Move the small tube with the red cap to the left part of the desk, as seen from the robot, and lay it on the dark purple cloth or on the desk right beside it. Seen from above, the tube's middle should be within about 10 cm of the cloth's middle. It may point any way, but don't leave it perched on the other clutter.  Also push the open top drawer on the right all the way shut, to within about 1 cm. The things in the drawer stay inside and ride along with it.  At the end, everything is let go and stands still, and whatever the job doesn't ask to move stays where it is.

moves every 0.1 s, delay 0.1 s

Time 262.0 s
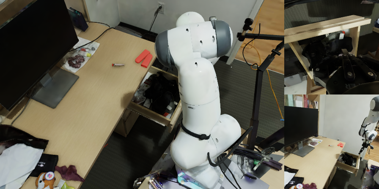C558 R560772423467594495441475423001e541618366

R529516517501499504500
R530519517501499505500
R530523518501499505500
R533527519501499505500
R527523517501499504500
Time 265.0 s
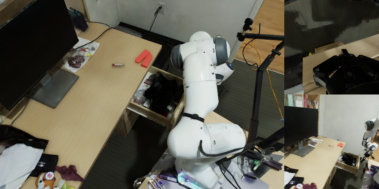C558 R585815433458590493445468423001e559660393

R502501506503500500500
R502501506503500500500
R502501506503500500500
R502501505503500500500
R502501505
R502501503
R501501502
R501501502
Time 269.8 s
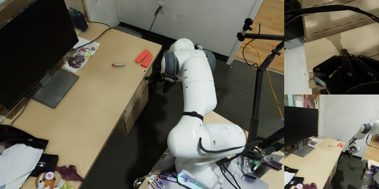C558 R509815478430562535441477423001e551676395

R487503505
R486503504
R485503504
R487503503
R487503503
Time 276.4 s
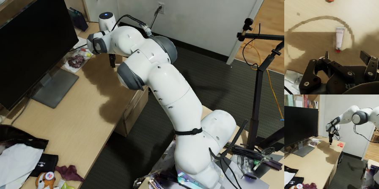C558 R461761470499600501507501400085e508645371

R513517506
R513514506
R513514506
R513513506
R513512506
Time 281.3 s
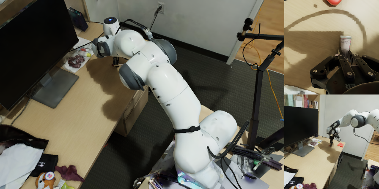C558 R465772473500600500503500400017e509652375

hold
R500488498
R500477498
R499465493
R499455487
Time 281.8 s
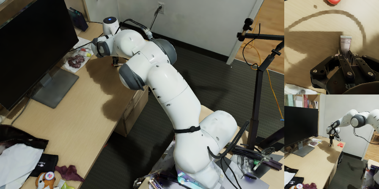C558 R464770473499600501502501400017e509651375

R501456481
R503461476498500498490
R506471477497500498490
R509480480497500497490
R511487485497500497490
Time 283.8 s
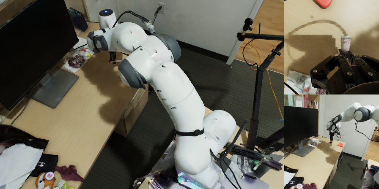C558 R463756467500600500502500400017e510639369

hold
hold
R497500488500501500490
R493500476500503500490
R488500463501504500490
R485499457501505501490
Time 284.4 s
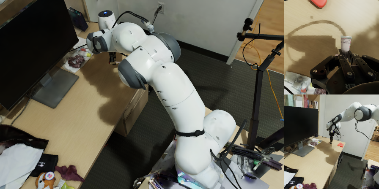C558 R462756463501600498500498400017e509638367

R485498453502505501490
R491498466502504501490
R493498466502504501490
R493498466502504501490
R491498461502505501490
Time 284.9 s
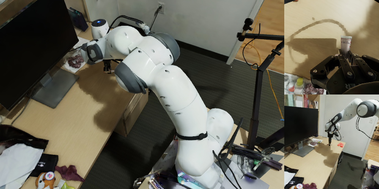C558 R456756447501600498495498400017e507630359

R491498469503504501490
R490498467503504501490
R489497465503504501490
R488498461502505501490
R490497470502504501490
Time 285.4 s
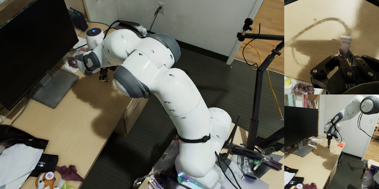C558 R452756434501600498490498401017e507625353

R490497469502504501490
R489497468503505502490
R487497464503505502490
R489497471503504502490
R488497469503504501490
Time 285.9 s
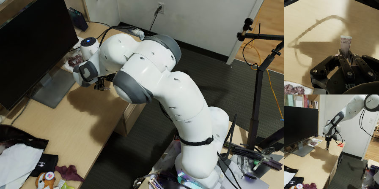C558 R448757418501600498484498401017e507621346

R487497468503504501490
R485497464502505502490
R487497471502504502490
R487497470502504502490
R486497469502505502490
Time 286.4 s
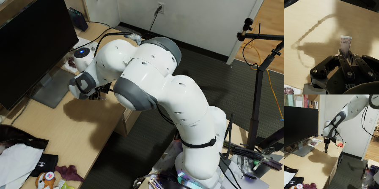C558 R443757403502600498479498402017e507617339

R484497464503505502490
R485497471503504502490
R484497469502504502490
R484497468502505502490
R482497464502505503490
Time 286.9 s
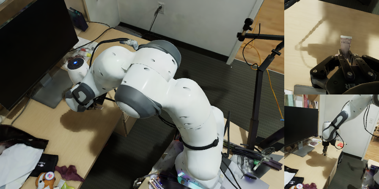C558 R439757389503600498474499404017e508615334

R484497471502504503490
R483497469502504503490
R483497468502505502490
R481497463502505502490
R482497470502504503490
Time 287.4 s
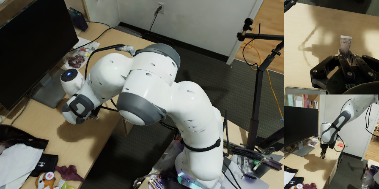C558 R435756375503600499468499405017e508613328

R481497469502504503490
R481498468502505503490
R480498463501505503490
R482498470501504503490
R482498469501503503490
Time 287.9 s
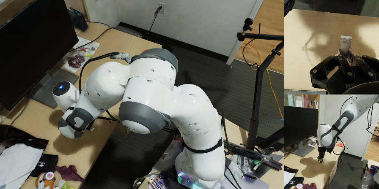C558 R430756361502600499463500407017e508613323

R481498468501504502490
R480498463502504502490
R481498469501503502490
R481500467501503503490
R480502466501504503490
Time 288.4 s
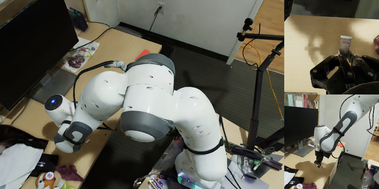C558 R426757347503600499460500409017e507612318

R478504463501505503490
R478511461501506502490
R479516464501506502490
R481519473501505502490
R483524484501503502490
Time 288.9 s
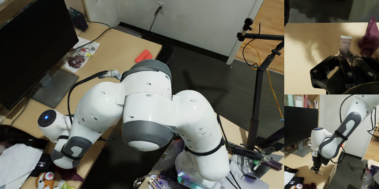C558 R423758331502600499454500411017e506613314

R484526492501502502490
R484525497501501503490
R484521499501501503490
R483519499
R483516499
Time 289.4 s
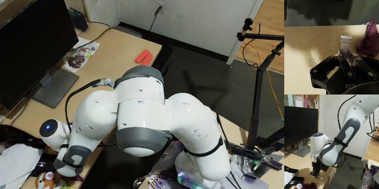C558 R423765328502600500453501412017e502616312

R483516499
R483515499
R484516499
R484516499
R483513499
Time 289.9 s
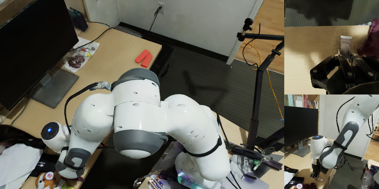C558 R423768327502600501453502412017e500618312

R483510500
R483508500499502502490
R483507500499502502490
R484506500499502502490
R485506500499501502490
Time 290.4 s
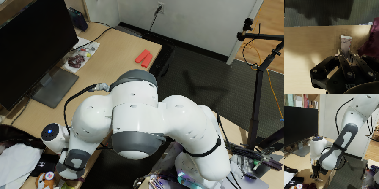C558 R423770327502600501453502412017e499619312

R485506500
R485506500
R486506500
R486506500
R486506500
R486506500
R486506500
R487506500
R490505500
R494504501
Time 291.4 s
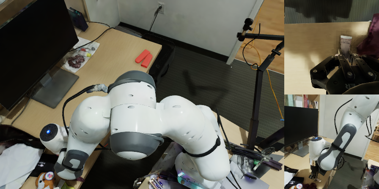C558 R420771327501600501453501412017e498620312

R496502500
R498500500
hold
hold
hold
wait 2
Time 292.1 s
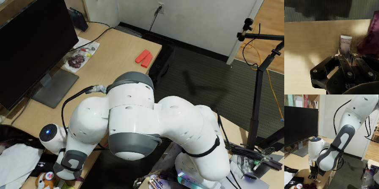C558 R419771327501600501452501412017e497621312

R499500500499500501521
R500500500499500501521
R500500500500499500521
R501500501500499500513
hold
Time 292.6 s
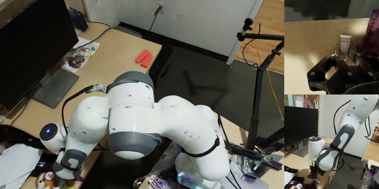C558 R419771327500600500451500413036e497621312

hold
hold
hold
hold
hold
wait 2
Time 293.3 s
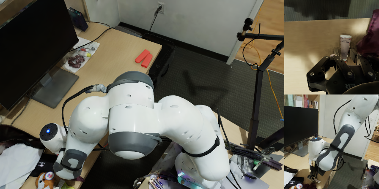C558 R419771327500600500452500412038e497621312

R501488500
R501476500
R501457500500500500540
R503442500500500499540
R507436500500500498540
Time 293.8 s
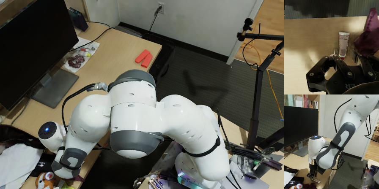C558 R417769327499600500452499412040e498620312

R510437499501499498538
R513447499502500498529
R514458500502500497520
R515471500502501497511
R513480501502502497500
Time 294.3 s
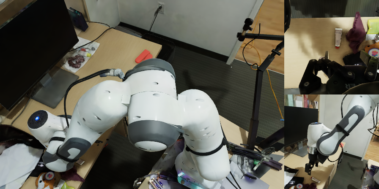C558 R416748327498600498454497411087e509611313

R512488501503502497500
R511492501503502497500
R511494501503502497500
R510495501503502497500
R510495502503502497500
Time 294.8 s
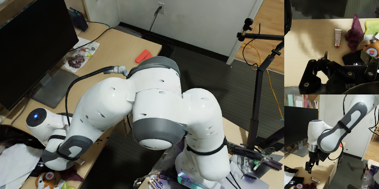C558 R417745327498600498454497411088e512609313

R510494502503502497500
R509494502503502498500
R509494502503502498500
R509494502503502498500
R509494502503502498500
R509494502503502498500
R508494500502502498500
R506495500
R504497500
R502499501
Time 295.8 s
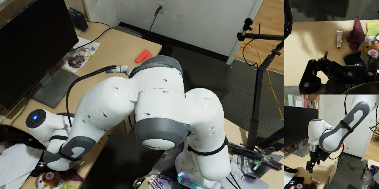C558 R419744327500600500453500412088e513608313

hold
hold
hold
hold
hold
hold
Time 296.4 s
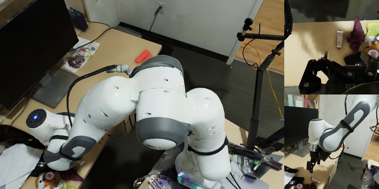C558 R419744327500600500452500412088e514608313

hold
hold
hold
hold
hold
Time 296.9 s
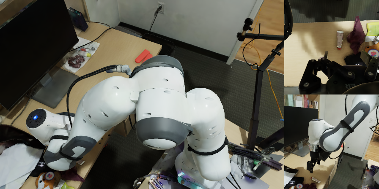C558 R419744327500600500452500412088e514608313

hold
hold
hold
hold
hold
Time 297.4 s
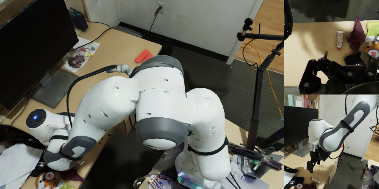C558 R419744327500600500452500412088e514608313

done
